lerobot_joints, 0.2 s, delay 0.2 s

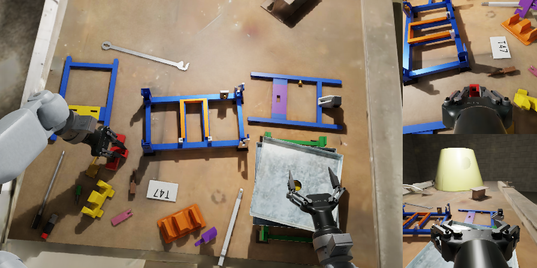R joints -105 72 30 129 14 -14 0, 419 -207 164, 95 17 -26, 17 -99 -1, 102. L joints -19 -30 97 -71 -39 -14 56, 458 320 23, -5 -49 -87, -99 11 -1, 24. Camera 156 56 1149, 32 3 -95, 8 -100 0
{"right_j1.pos": -105.4, "right_j2.pos": 71.7, "right_j3.pos": 30.2, "right_j4.pos": 128.8, "right_j5.pos": 13.9, "right_j6.pos": -13.9, "right_j7.pos": -0.1, "right_grip.pos": 100, "left_j1.pos": -19.2, "left_j2.pos": -30.1, "left_j3.pos": 96.5, "left_j4.pos": -70.5, "left_j5.pos": -38.7, "left_j6.pos": -14.1, "left_j7.pos": 55.8, "left_grip.pos": 23}

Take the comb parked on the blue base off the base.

{"right_j1.pos": -105.4, "right_j2.pos": 71.7, "right_j3.pos": 30.2, "right_j4.pos": 128.8, "right_j5.pos": 13.9, "right_j6.pos": -13.9, "right_j7.pos": -0.1, "right_grip.pos": 100, "left_j1.pos": -18.8, "left_j2.pos": -30.6, "left_j3.pos": 96.6, "left_j4.pos": -69.5, "left_j5.pos": -39.3, "left_j6.pos": -15.2, "left_j7.pos": 56.4, "left_grip.pos": 43}
